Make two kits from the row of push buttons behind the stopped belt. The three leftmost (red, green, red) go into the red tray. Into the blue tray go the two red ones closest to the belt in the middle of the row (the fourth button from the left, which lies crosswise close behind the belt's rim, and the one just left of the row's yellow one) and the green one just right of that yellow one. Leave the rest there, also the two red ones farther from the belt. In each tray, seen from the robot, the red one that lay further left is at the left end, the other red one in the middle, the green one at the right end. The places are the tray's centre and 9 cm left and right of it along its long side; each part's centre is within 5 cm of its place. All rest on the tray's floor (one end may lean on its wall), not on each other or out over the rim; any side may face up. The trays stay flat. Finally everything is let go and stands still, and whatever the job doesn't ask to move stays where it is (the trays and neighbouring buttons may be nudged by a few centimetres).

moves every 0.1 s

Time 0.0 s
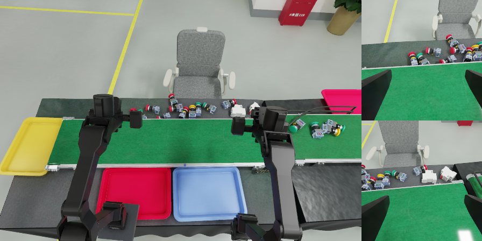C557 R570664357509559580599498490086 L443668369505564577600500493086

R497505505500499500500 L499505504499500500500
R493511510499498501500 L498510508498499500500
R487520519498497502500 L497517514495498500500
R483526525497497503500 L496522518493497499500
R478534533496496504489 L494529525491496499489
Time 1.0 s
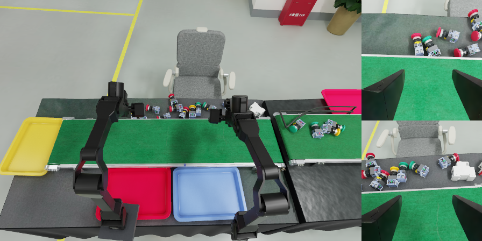C557 R552696388495569572600508499053 L438698392500584554600498504050

R471544543494498504489 L491543537486495499488
R471544544494498504500 L492544536486496498500
R471542543494499503494 L492541534487496498500
R472542543494500503500 L493539533487496499500
R476536537495500503500 L494531528490496500500
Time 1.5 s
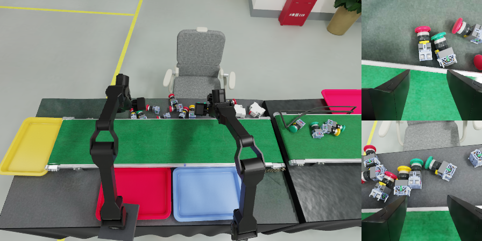C557 R538718409489576564599514500045 L435720408497595532599499512042

R480531531495500503500 L495527523492497500500
R485522522497500502500 L496518516495498500500
R489515515 L497512512497499500500
R494507508 L498506506
R498501503 L499501502
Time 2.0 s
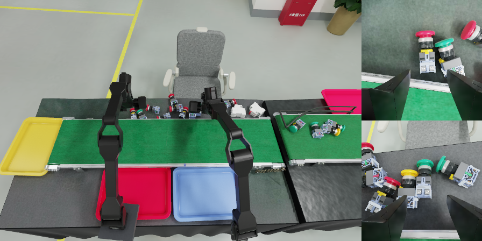C557 R533727418487578561599517500045 L434728414497597525599500514042

hold
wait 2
R499504502499500500500 L500505501499500500500
R497510504498500500500 L500511502498500500500
R495519507 L502519504498501501500
R495524510498501500500 L501525505498500501500
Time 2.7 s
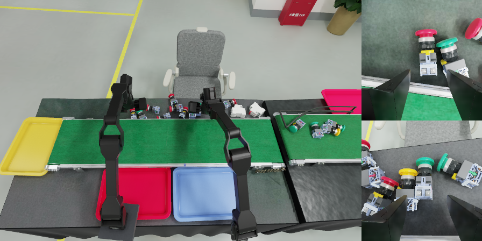C557 R532732420487579560599517499045 L434733415496597523599501514042

R494524513 L501526506
R495521514 L500525506
R496518513 L499521505
R497516511 L499519505
R497513510 L499515504
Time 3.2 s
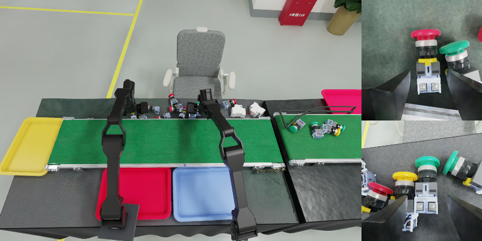C557 R530742426487580559599517498045 L434744418496597522599501514042

R497510509 L499513503
R498508506 L499509503
R499506505 L499508502
R499504502 L500504501
hold
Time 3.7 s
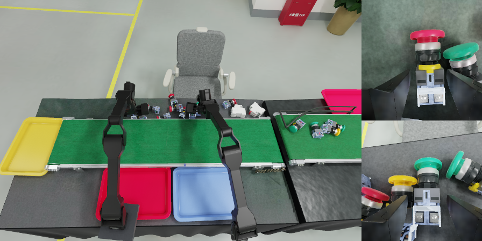C557 R530745429487580559599517498045 L434748418496597522599501515042

hold
hold
hold
R500500500500500500466 L500499501500500500469
R500500500500500500467 L499499501500500500469
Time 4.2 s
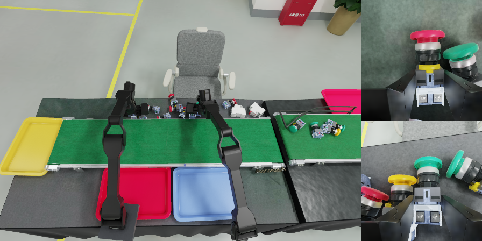C557 R530745429487580559599517498029 L434748419496597522599501515027

R500499501500500500482 L499499500500500500483
R499500500500500500485 L500501500500501500487
R500500500500500500485 L501500500500500500487
R500501500500500500485 L501500500500500500487
R500493500 L499494500
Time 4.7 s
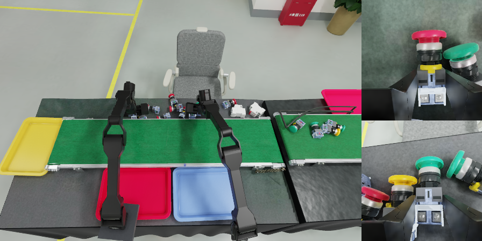C557 R529745429487580559599517498027 L434748418496597522599501514025

R500488500 L500488500
R500478500502500500490 L500478500503500500490
R500471500503500500490 L500471500506500500490
R501465495 L500463499506500500490
R503459490 L501456498504500500490
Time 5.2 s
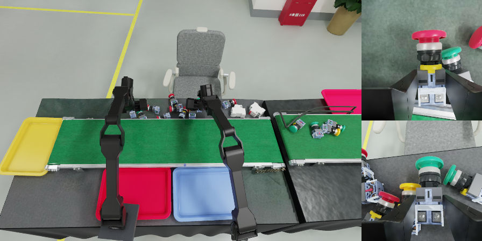C557 R530732427488579560599517498027 L434735419496596528599500515025

R508467472498502499490 L500458478499501500490
R511478457495503499490 L499464458494501500490
R513492450495504499490 L497481447493500500490
R513496449497504499490 L498492447495500500490
R514501444498505498490 L498500445
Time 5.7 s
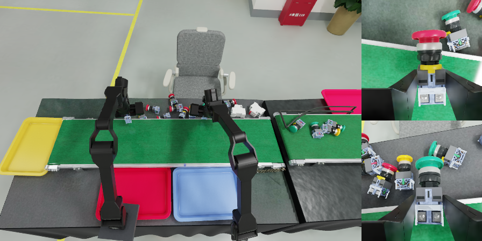C557 R535724405493582556599515492027 L432722397496598521599501515025

R515501439497505498490 L498501443499500500490
R517502435497506498490 L498502437499500500490
R517502434497505499490 L498501434
R518502433498505498490 L498501431499500499490
R517501434498505498490 L497501431
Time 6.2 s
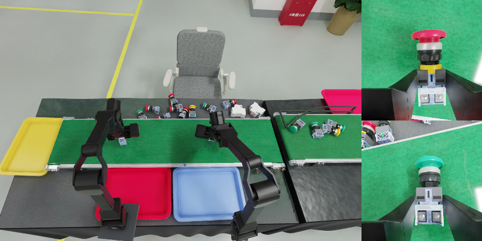C557 R542724372500585553598511482027 L430721365496598520599501515025

R517501434498504498490 L497501431499498500490
R517501434498504498490 L498502431498498500490
R517502433498503498490 L497501430498496500490
R518501433498502497490 L497501430499495499490
R517501433498501497490 L497504431499493499490
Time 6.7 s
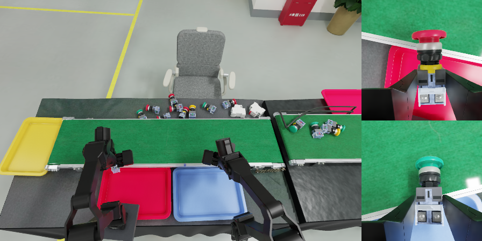C557 R549723338506587550597506477027 L427721330496598517598500522025

R517502433498501497490 L498506432499491499490
R515510440498500498490 L498520444499490500490
R514518447499498498490 L499532455500490500490
R509527465 L500540475500494500490
R506534478500498499490 L500541490
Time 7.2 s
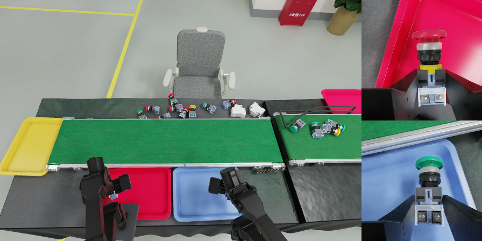C557 R554732312508587548598503479027 L426734308494599516594500535025

R503532491 L500535499
R501528497 L499529500
R499520500 L500521501
R500515500 L500516500
R500507500 L500508500
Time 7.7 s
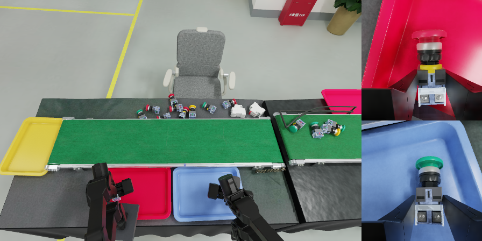C557 R555742311508587549598503479027 L426745308494598516594500535025

R500503500 L500503499
hold
hold
hold
hold
R500500500500500500522 L500500500500499500522
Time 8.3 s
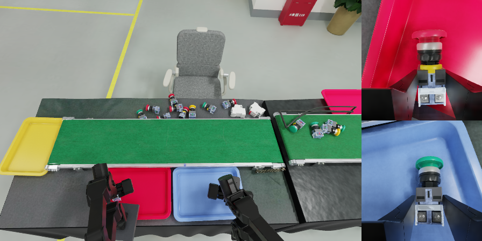C557 R555743311508587548598503479028 L426746307494599516594500535027

R500500500499500500522 L500500500500499500522
R500500500500500500517 L500500501500500500517
hold
hold
hold
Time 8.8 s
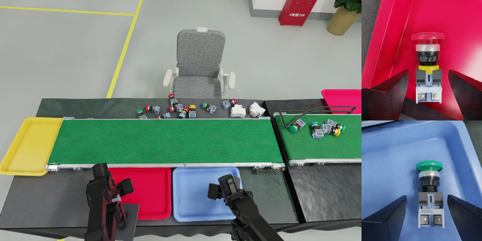C557 R555743311508587548598503479047 L426746308494599516594500535047

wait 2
R500492500 L500491500
R500484500 L500483500
R506471504500504500500 L500470505500502500500
R512465505500508500500 L502463509500504500500
R526460512499515500519 L505465533501510501500
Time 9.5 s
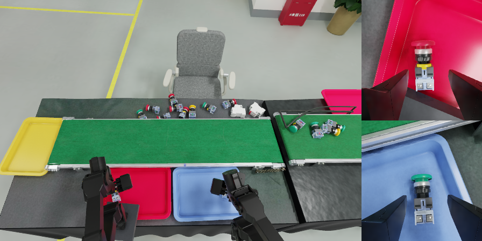C557 R559731312512587547596503471052 L426733312495598517595500531047

R537459517498519499519 L509473552501514502500
R547463522497521499528 L511486566502511503500
R551469523497520500518 L511495569503507503500
R546475521498515501510 L512501570503503503500
R539479518499510500500 L511500570503500503500
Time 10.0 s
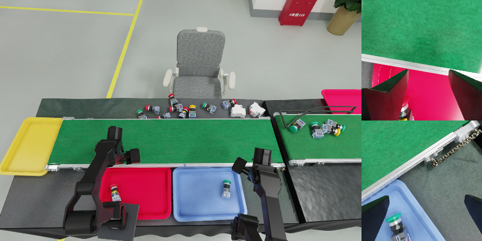C557 R581715321526589537582500443086 L433729344493598521598504517047

R528486513499507500500 L511501570503498503500
R520490509499505500500 L511501570504496502500
R509495505 L511501570504495502505
R502498502 L511500570504495502505
L511499570504494502500
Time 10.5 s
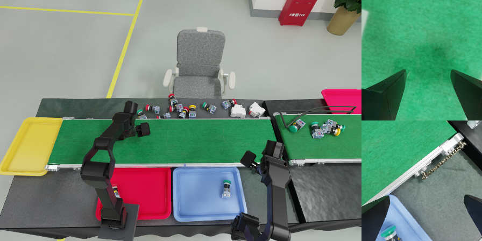C557 R588712324528590534578499438085 L440730379487596526597507524052

L511500569504494502500
L510501565504493502500
L510500562504493501500
L509499554504494501500
L507500547503495501500
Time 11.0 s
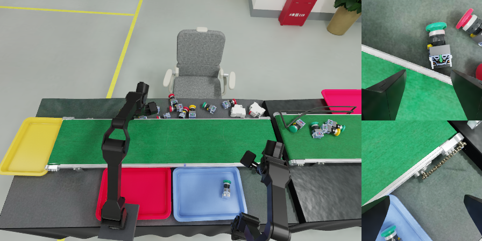C557 R588712324528590534578499438085 L446732409481594530593507535052

L505500534502497501500
L504500524
L502501512
L501500504
hold
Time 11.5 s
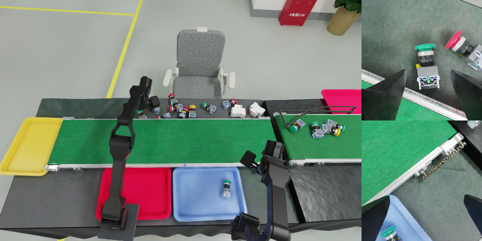C557 R588712324528590534578499438085 L447732418480593531593507537052

hold
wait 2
L498506502500499500500
L497511504501498500500
L496518506501498501500
L494523508
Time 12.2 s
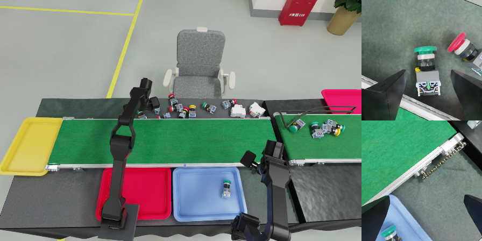C557 R588712324528590534578499438085 L446737419479593531592508539052

L494524508
L494523508
L496519508
L496517507
L497514505
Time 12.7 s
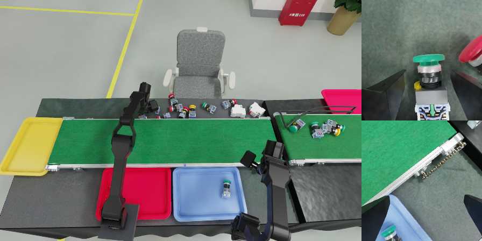C557 R588712324528590534578499438085 L444748423479593531591508540052

L497512505
L498510504
L499507503
L499503502
hold
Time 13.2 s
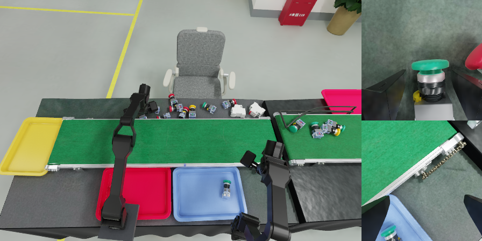C557 R588712324528590534578499438085 L443752424479593531591508540052

hold
hold
hold
L500499500500499500460
L501501499500499500460
L500500499500500500474
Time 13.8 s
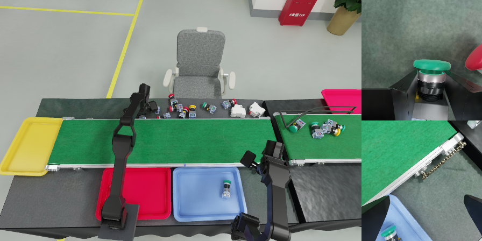C557 R588712324528590534578499438085 L442751424478593531591508540025

L500501499500500500485
L500501500500500500486
L500501500500500500486
L500498504502500500490
L500496508504500500490
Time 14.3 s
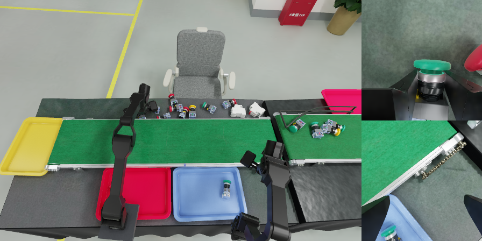C557 R588712324528590534578499438085 L443751425479592532591507540024

L500489509505500500490
L500484507506500499490
L499475504506500499490
L500470502505500500490
L500464500504500500490
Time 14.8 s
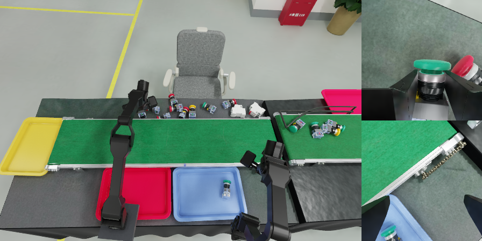C557 R588712324528590534578499438085 L443741427480589540591503541024

L500459499504500500490
L504461483499501500490
L509467468495502500490
L514481454491503501490
L515491449490504501490
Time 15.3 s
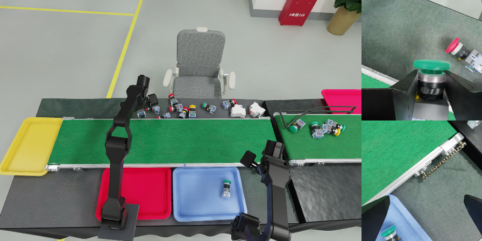C557 R588712324528590534578499438085 L446726414480592535593506537024

L516497448494505501490
L514500451498505500490
L516501448500505499490
L518501442500506500490
L520500438501508500490
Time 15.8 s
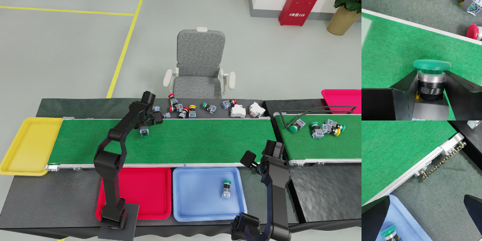C557 R588712324528590534578499438085 L454725386484593533596507527024

L520501437501509500490
L519501437500510500490
L519501436500512499490
L520501436500514499490
L520501436500515500490
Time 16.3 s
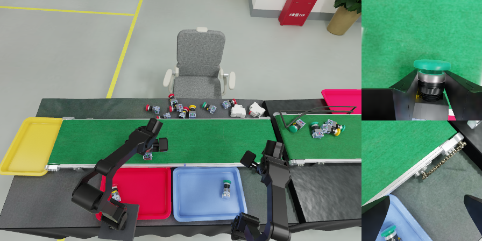C557 R588712324528590534578499438085 L463724354492593536600506507024

L520501436500518500490
L519501436501520499490
L519505437500524499490
L519509438500526500490
L515524452500522500490
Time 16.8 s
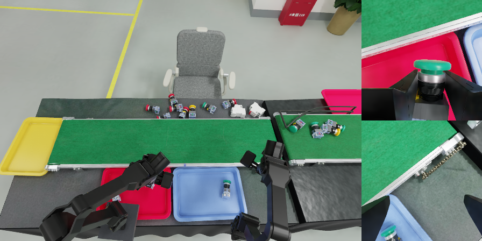C557 R588712324528590534578499438085 L471727322507593536595506468024

L511536466500517499490
L505540484500508500490
L502538494
L501533500
L500528500
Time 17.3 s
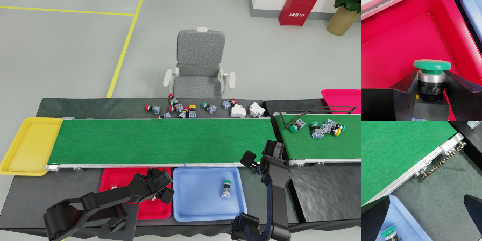C557 R588712324528590534578499438085 L472745315511593535591505458024

L500519501
L500514501
L500507500
L499503500
hold
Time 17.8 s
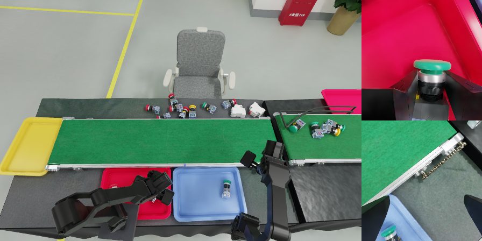C557 R588712324528590534578499438085 L472750315511593535591505458024

hold
hold
hold
hold
L500500500500500500527
L500500500500500500527
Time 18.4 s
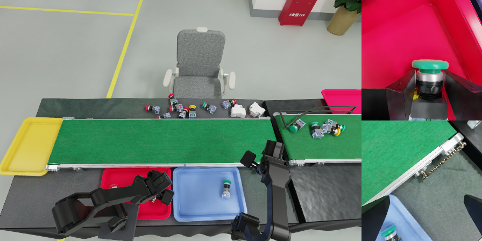C557 R588712324528590534578499438085 L472750315511593535591505459040

L500500500500500500521
hold
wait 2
L500491500
L500483499
L501469501
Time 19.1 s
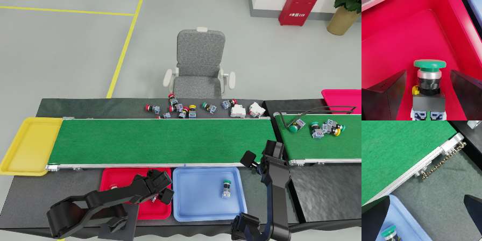C557 R588712324528590534578499438085 L472745315510593535591505459051

L499460502
L497456524501492499500
L493460542500485499500
L492474560500485498500
L492488567500489497500
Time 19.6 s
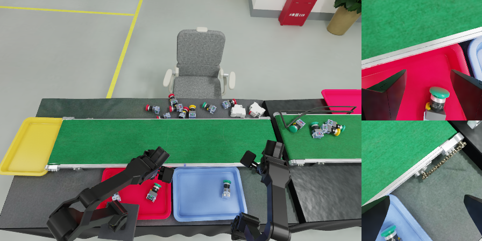C557 R588712324528590534578499438085 L471729334506593537597504475051

L491496570501494497500
L491497571502496498500
L491498571503500498500
L492498570503502498500
L492499570504504498500
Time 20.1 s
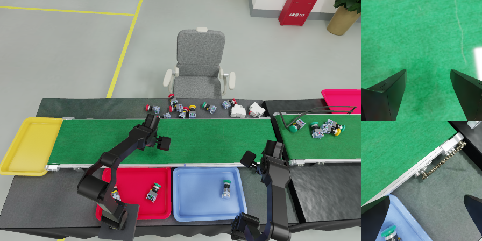C557 R588712324528590534578499438085 L468728369509591540598500478051

L492498571504506499500
L491498571505508499500
L491498570505509500500
L492498569505509500500
L493497569506510500500
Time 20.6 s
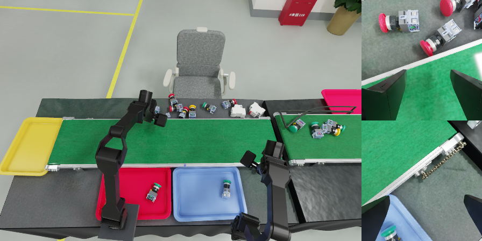C557 R588712324528590534578499438085 L465729405517588545594501465051

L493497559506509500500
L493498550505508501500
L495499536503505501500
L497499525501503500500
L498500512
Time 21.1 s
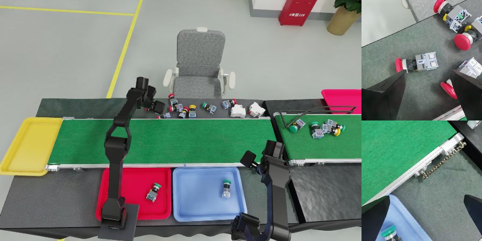C557 R588712324528590534578499438085 L463729425521585548590503456051

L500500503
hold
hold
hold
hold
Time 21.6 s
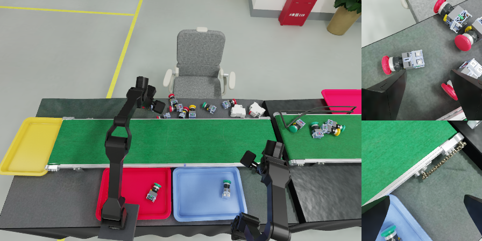C557 R588712324528590534578499438085 L463729425521585548590503456051

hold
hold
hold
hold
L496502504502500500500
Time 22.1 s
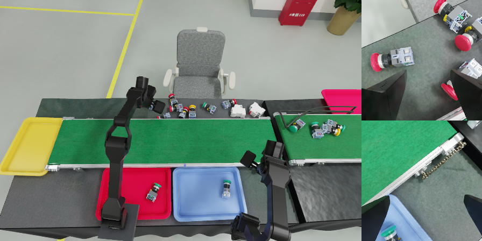C557 R588712324528590534578499438085 L463729425521585548590503455051

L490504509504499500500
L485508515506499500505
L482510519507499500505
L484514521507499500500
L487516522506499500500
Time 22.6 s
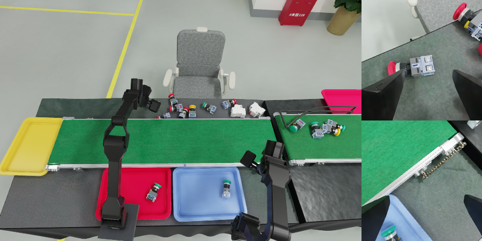C557 R588712324528590534578499438085 L456734434521579557590507458056

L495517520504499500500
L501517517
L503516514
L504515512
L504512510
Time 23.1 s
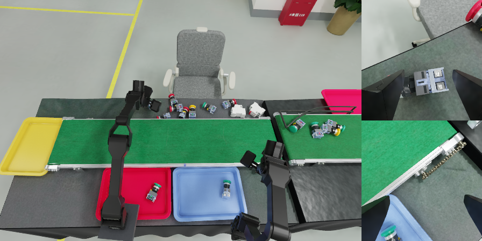C557 R588712324528590534578499438085 L457743441521578559590508458056

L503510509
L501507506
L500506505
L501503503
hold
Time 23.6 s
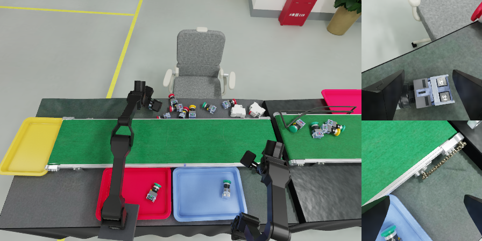C557 R588712324528590534578499438085 L457746443521578559590508458056

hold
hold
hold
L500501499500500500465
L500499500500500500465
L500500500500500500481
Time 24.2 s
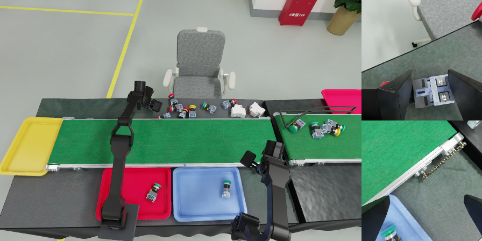C557 R588712324528590534578499438085 L457746443521578559590508458037

L500499500500500500486
L500500500500500500486
L500500500500500500486
L500495500
L500488500501500500490
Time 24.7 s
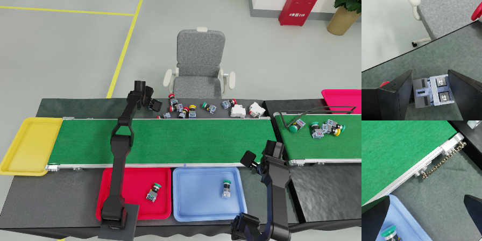C557 R588712324528590534578499438085 L457745443521578559590508458037

L500479500503500500490
L500473500505500500490
L500467495503499500490
L500463489500498499490
L499469472495496499490
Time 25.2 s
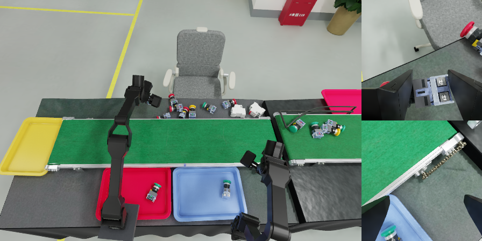C557 R588712324528590534578499438085 L457730440520576561591508460037

L499478457492493499490
L499491448492491499490
L500497447494490499490
L500500443495489498490
L499501438495488498490
